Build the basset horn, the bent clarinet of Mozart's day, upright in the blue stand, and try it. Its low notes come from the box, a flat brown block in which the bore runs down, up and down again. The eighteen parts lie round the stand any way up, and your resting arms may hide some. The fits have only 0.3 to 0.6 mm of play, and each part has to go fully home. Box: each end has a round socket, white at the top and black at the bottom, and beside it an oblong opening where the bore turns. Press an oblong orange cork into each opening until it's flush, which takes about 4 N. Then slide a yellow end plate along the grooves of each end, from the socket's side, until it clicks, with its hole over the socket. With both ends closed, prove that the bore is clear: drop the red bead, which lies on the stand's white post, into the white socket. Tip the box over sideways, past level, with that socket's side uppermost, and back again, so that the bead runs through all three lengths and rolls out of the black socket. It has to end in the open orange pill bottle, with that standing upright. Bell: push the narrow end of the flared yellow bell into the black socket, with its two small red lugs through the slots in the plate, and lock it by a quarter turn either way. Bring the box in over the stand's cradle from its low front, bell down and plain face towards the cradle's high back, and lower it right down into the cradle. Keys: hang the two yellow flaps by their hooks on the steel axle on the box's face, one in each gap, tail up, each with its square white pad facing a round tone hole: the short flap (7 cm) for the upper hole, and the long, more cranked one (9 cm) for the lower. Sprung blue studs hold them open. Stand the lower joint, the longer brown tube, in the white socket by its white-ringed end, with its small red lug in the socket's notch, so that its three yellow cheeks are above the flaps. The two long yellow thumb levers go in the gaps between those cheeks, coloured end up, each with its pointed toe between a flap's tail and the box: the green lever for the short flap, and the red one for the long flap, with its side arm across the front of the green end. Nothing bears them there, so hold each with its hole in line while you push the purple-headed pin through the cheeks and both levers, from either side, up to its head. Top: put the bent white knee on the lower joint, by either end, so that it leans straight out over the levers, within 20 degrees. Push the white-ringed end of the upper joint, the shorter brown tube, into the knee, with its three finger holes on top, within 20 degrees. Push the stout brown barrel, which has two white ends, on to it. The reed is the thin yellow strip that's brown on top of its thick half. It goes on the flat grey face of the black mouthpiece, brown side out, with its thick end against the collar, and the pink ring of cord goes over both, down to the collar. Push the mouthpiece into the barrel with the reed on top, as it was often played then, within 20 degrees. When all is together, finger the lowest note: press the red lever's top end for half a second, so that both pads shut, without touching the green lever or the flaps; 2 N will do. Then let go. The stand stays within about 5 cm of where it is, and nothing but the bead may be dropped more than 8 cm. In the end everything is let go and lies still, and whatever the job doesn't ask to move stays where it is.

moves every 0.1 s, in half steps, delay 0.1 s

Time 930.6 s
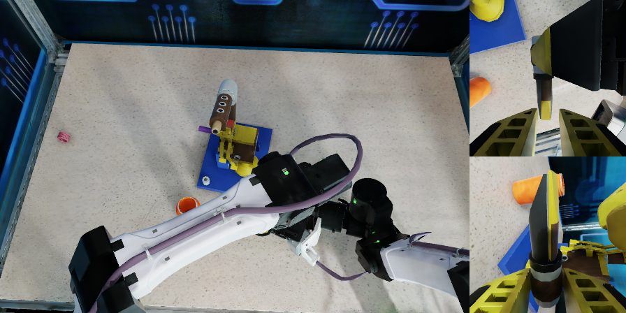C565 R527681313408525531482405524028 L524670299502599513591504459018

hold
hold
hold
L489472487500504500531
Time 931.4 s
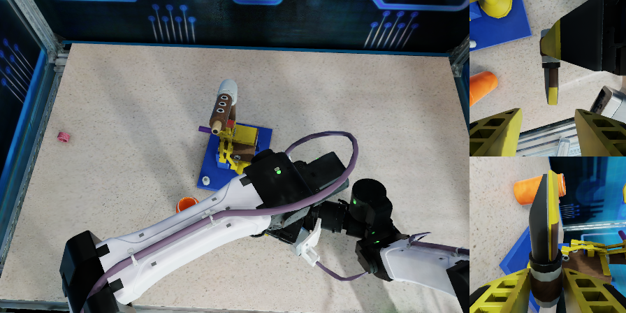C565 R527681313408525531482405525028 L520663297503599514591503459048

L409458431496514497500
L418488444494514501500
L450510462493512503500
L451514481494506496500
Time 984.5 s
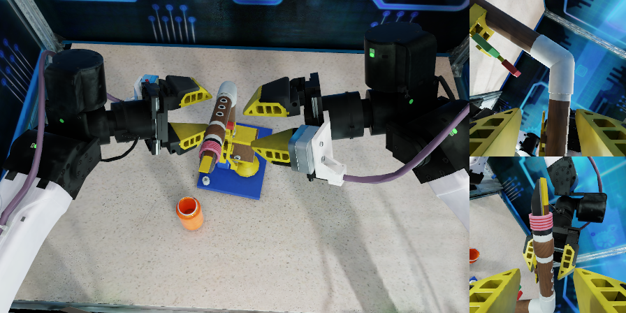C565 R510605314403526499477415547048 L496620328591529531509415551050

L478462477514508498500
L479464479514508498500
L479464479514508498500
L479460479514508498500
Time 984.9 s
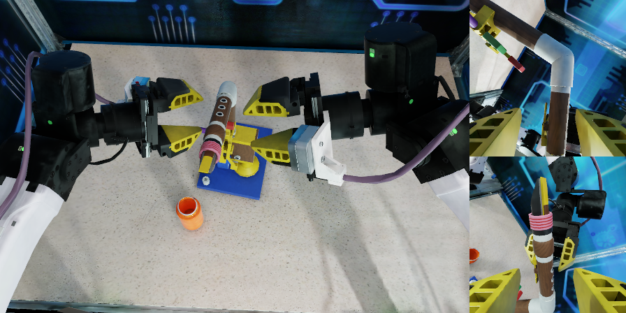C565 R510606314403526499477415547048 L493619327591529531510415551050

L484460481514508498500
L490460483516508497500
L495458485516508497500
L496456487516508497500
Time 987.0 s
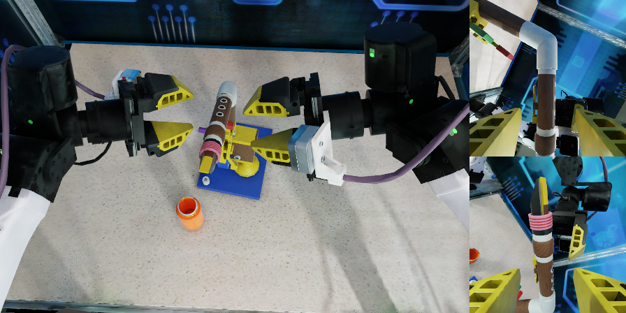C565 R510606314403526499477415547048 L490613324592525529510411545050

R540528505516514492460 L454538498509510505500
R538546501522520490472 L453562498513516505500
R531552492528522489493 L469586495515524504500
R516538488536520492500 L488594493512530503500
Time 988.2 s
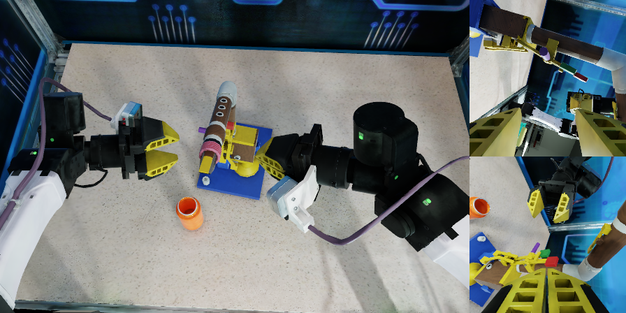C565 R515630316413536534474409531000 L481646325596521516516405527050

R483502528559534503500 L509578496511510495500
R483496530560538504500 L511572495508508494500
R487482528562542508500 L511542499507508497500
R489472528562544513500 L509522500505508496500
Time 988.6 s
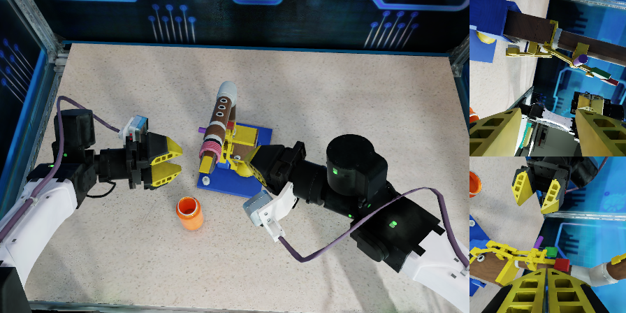C565 R510637318420532551473405517000 L481658324597520516516404522050

R493470523558546514500 L508508503501506497500
R497470521557550517500 L506510499498506496500
R503470516552552520500 L508512498496506497500
R511470513548554521500 L507512497494506496500
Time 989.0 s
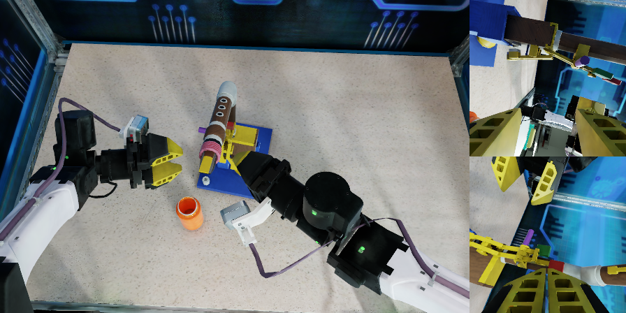C565 R506639319430517569475403499000 L481658324597519516516403518050

R517460507542556527500 L507512497495506498500
R520454506539558530500 L505506497
R518456505533558535500 L505502496
R516462506527558538500 L503498496
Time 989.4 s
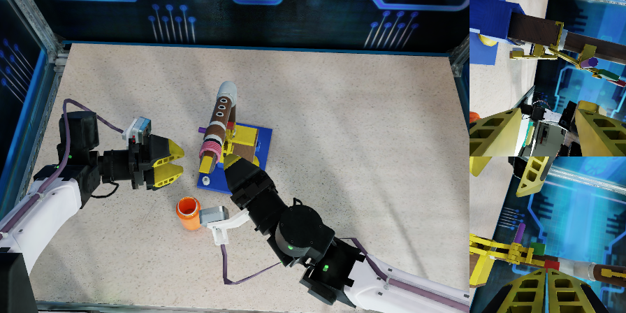C565 R503639320446501584479403488000 L481660324597518514515403520050

R511470510521558539500 L502496499
R509464514518556542500 L501496502
R514452511515544541500 L501494502
R527452509512532534500 L499494503
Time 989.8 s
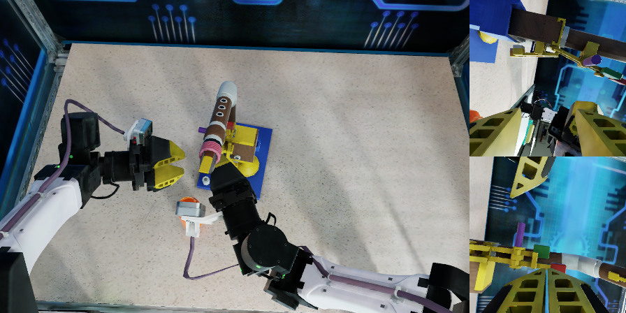C565 R499642322468490594485402484000 L482660324598518513515403520050

R531460509510522526500
R525470510508516521500
R516482515506514517500
R511488514504512513500
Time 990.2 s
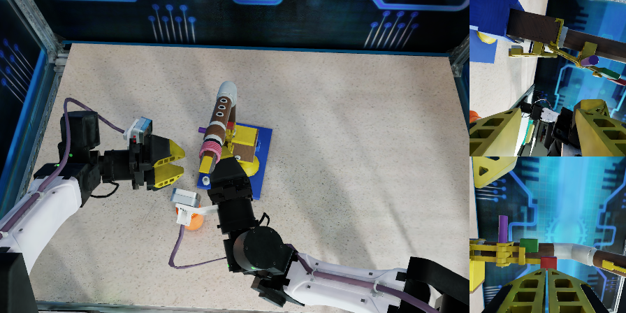C565 R501639323479484596493402482000 L482660324598518513515403520050

R512488516506510513500
R516488515505508511500
R515486508505506511500
R512486503504506509500
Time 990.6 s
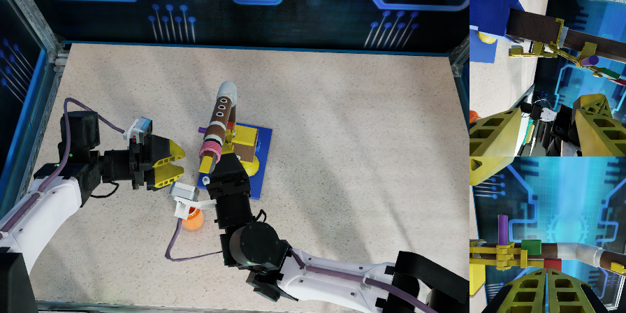C565 R501639326482484597494402482000 L482660324598518513515403520050

R509484500504504509500
R509486500504504509500
R508486498504504509500
R508488498503502507500
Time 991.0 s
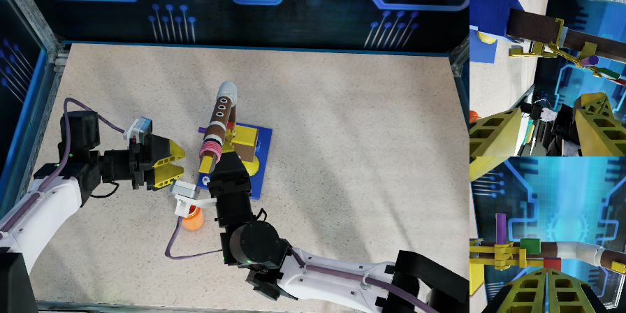C565 R501639326483483597495402482000 L482660324598518513515403520050

R506488499503502507500
R504492500
R504494498
hold
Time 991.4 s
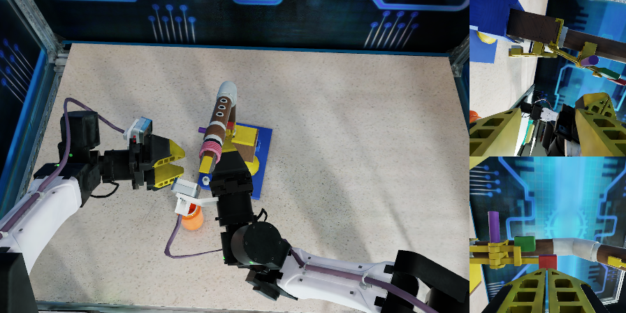C565 R502638326485482597498402481000 L482660324598518513515403520050

hold
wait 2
R502500508496500500500
R502498514491500500500
R503494521487500502500
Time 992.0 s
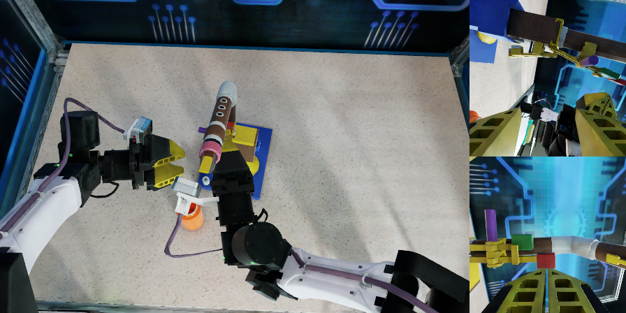C565 R503637326486481597498402481000 L482660324598518513515403520050

R505492524485500501500
R505490520489498501500
R508486516492498502500
R508482512495496504500
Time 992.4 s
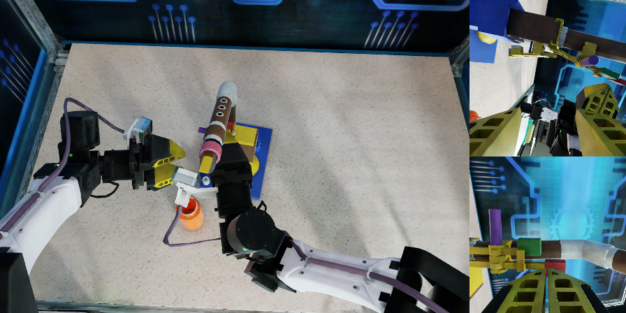C565 R503639330488487598497401486000 L482660324598518513515403520050

R507476510498496505500
R504472509500494504500
R502470508501494506500
R502472508501492506500
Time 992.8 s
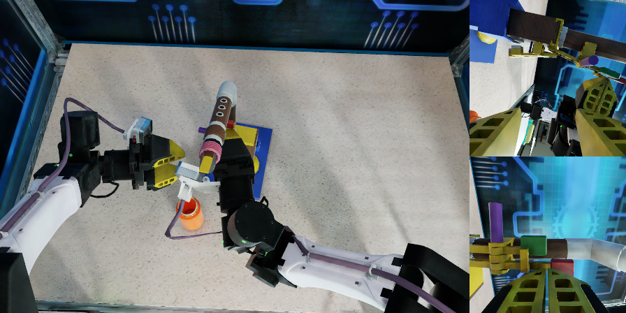C565 R504640332489489599496401488000 L482660324598518513515403520050

R500472509501492506500
R501472511502492504500
R501472511502492504500
R501472511503492505500
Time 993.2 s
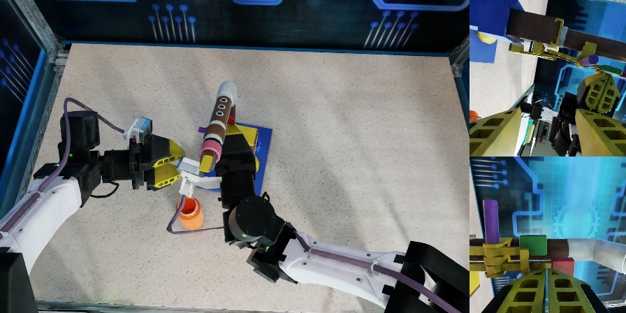C565 R505640334489489599496401488000 L482660324598518513515403520050

R499472512503492505500
R499472512501492506500
R497472512501492506500
R497474508501492506500
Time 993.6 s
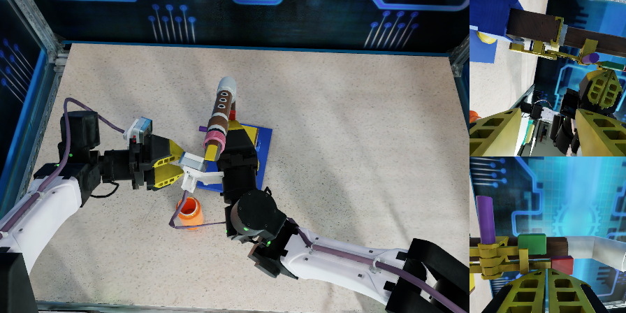C565 R506639336489489599495401488000 L482660324598518513515403520050

R497476504503492505500
R496476502503492505500
R496476500503492505500
R496476500503492505500
R496476500503492505500
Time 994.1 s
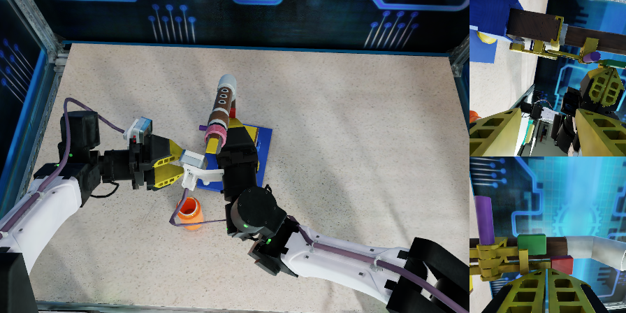C565 R505639337489489599495401489000 L482660324598518513515403520050

R497478499501494506500
R499478498501496506500
R502478499503496505500
R504480498503498505500
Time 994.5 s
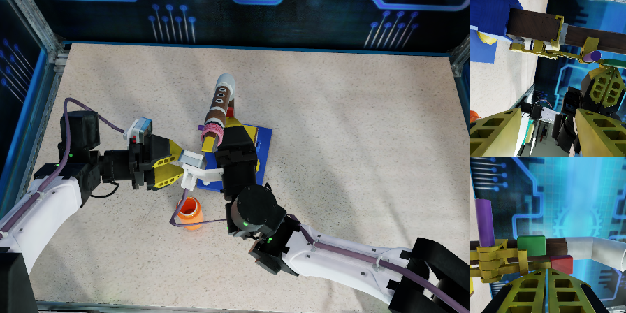C565 R505639337486490599496401489000 L482660324598518513515403520050

R504480498503498505500
R504482498503500507500
R504482498505500506500
R504482498505500506500
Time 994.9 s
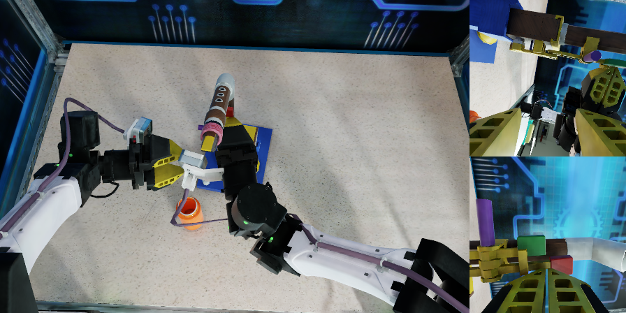C565 R505639338486491599496401490000 L482660324598518513515403520050

R504482498505500506500
R504482498505500506500
R504482498505500506500
R504482498505502506500
R504484498504502505500
R504484498504502505500
R504486498504502505500
R504486498504502505500
R504486498
R504486498
R504488498503500505500
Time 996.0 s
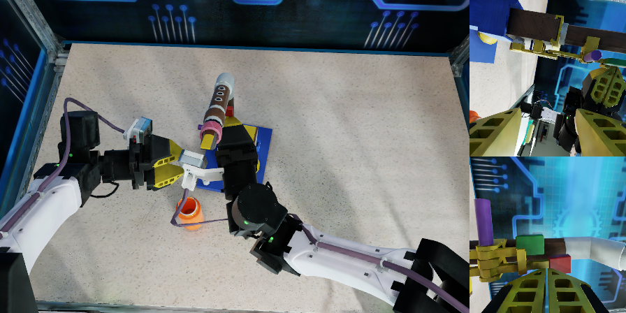C565 R505638338485490598495401489000 L482660324598518513515403520050

R504488498503500505500
R504488498503500505500
R504490498
R497522504494502492500
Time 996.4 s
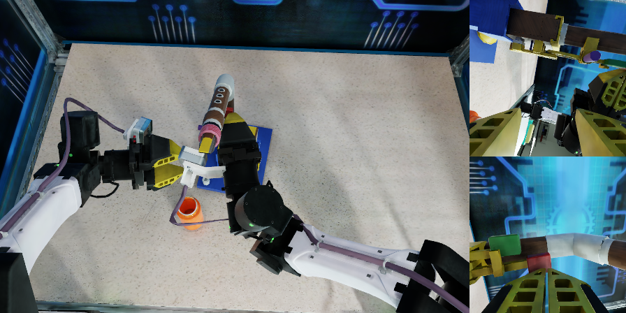C565 R506630337487482598506402483000 L482660324598518513515403520050

R485574510483500475500
R475600512476500465500
R500500500500500500500
R500500500
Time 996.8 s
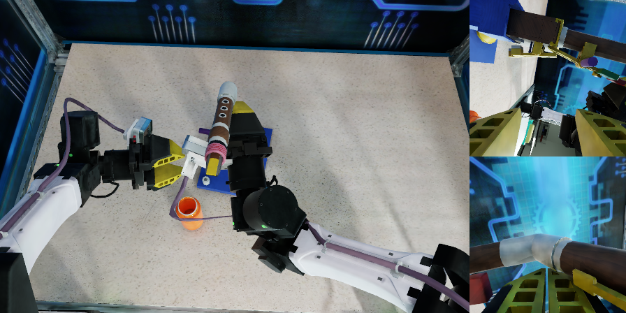C565 R508624336489476597514403478000 L482660324598518513515403520050

hold
R496510502497500493500
R493518503493500490500
R491520504492500488500
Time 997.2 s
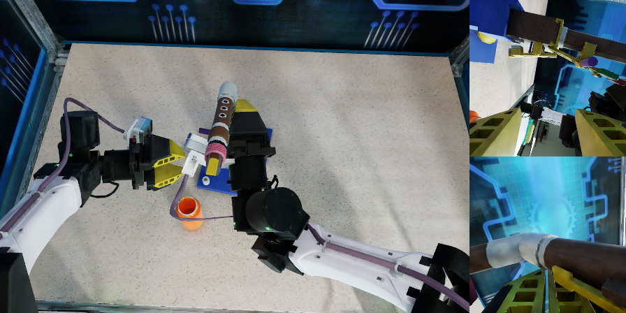C565 R509621335490473596518405475000 L482660324598518513515403520050

R491520504492500488500
R492526497490498485500
R492530488487496482500
R493536477485492478500
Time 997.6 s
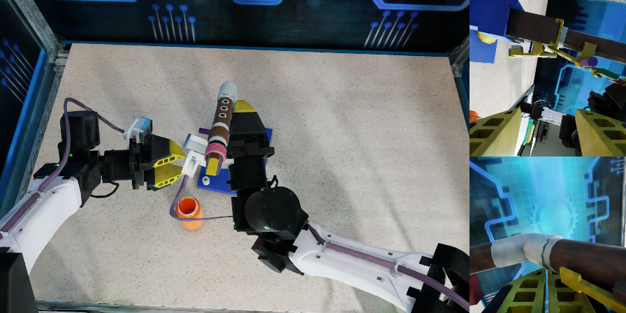C565 R508622336490475596516404476000 L482660324598518513515403520050

R495538467484490477500
R494540456484488477500
R487542451485486478500
R477550458483486479500
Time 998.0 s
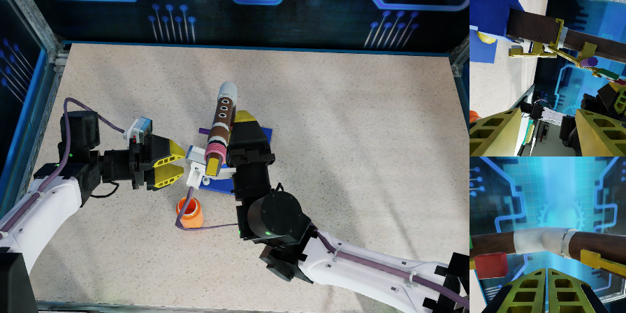C565 R509626332485481597507402482000 L482660324598518513515403520050

R473552471486488480500
R472548478487490482500
R481538485489492487500
R486540489490494489500
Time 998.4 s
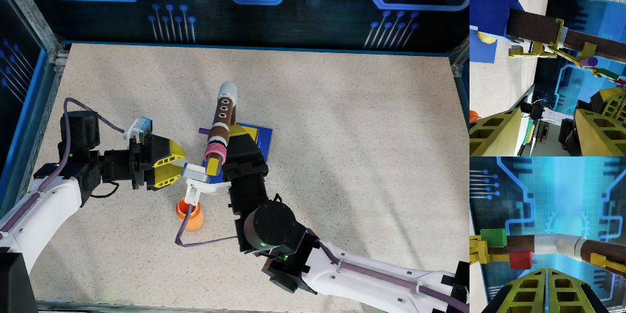C565 R506631329480487597500401487000 L482660324598518513515403520050

R488540494490494489500
R488542494490496489500
R488544497490496489500
R488542497491496491500
